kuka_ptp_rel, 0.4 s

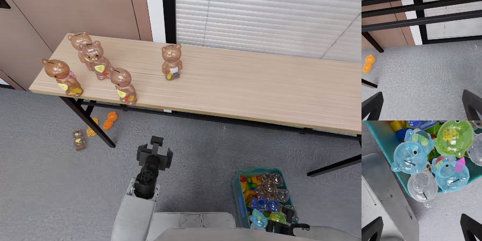R joints 1 -66 76 92 -107 -4 -29, 97 -395 416, 0 0 -100, -33 -94 0, 89. L joints -30 7 -10 -117 -5 35 -3, 414 153 680, 79 -6 -61, -18 -98 -13, 89. Torso joints -380. Base. Camera 159 58 1395, 48 0 -88, 0 -100 0

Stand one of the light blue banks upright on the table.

R: GRIP(89.0)
L: PTP_REL {A1 -1.97, A2 0.28, A3 -0.98, A4 -0.99, A5 -0.32, A6 -1.00, A7 -0.14}
L: GRIP(88.8)
SET_base({forward 17.9, left 5.0, turn_left 0.85})
